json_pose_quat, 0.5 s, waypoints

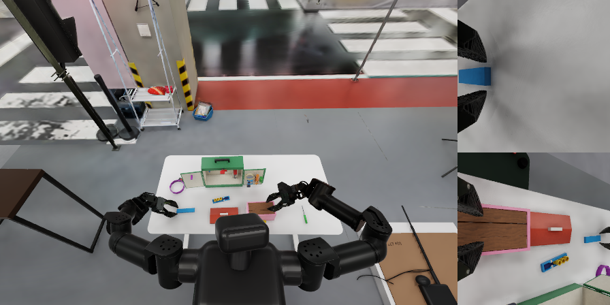R 375 -179 137, -4 67 -74, 100 5 -1, 36. L 385 386 14, 5 -64 -76, 100 8 0, 40. Camera -114 14 1263, 62 3 -79, 2 -100 -2
{"right": {"position": [0.375, -0.179, 0.137], "rotation": [0.261, -0.645, -0.675, -0.245], "gripper": 0.036}, "left": {"position": [0.385, 0.386, 0.014], "rotation": [0.252, 0.639, 0.689, -0.233], "gripper": 0.040}}

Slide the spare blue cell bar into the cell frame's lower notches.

{"right": {"position": [0.375, -0.183, 0.140]}, "left": {"gripper": 0.000}}
